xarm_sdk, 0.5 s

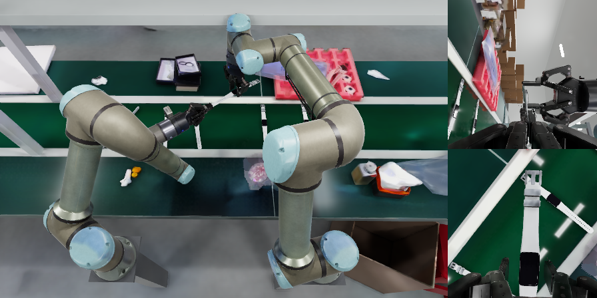R 624 -69 237, 0 0 -100, -80 -60 0, 46. L 544 38 230, 59 -80 0, 0 0 100, 4. Camera -161 -36 1083, 51 1 -86, 1 -100 -1
right.set_servo_cartesian([623.7, -68.7, 237.1, -179.9, -0.2, -53.3])
right.set_gripper_position(451)
left.set_servo_cartesian([543.6, 37.6, 230.1, 90.1, -0.3, 36.4])
left.set_gripper_position(34)

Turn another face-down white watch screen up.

right.set_servo_cartesian([621.3, -70.8, 238.6, -180.0, -0.2, -53.5])
right.set_gripper_position(0)
left.set_servo_cartesian([543.0, 39.7, 230.1, 90.2, -0.3, 36.5])
left.set_gripper_position(423)
